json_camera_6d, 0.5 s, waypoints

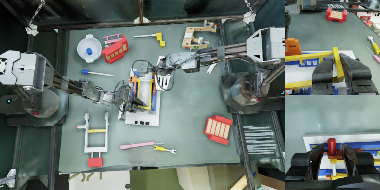R 79 -66 859, -13 23 96, -13 96 -25, 31. L 12 58 806, 95 23 20, -14 91 -39, 10. Camera 861, -1 -26 -97
{"right": {"position": [0.079, -0.066, 0.859], "rotation": [0.983, 0.157, 0.098, -0.129, 0.961, -0.246], "gripper": 0.031}, "left": {"position": [0.012, 0.058, 0.806], "rotation": [0.278, -0.343, -0.897, -0.140, 0.910, -0.391], "gripper": 0.010}}

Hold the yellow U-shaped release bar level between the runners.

{"right": {"position": [0.084, -0.066, 0.861], "rotation": [0.987, 0.134, 0.090, -0.109, 0.964, -0.241], "gripper": 0.032}, "left": {"position": [0.011, 0.061, 0.805], "rotation": [0.276, -0.335, -0.901, -0.149, 0.911, -0.384], "gripper": 0.000}}
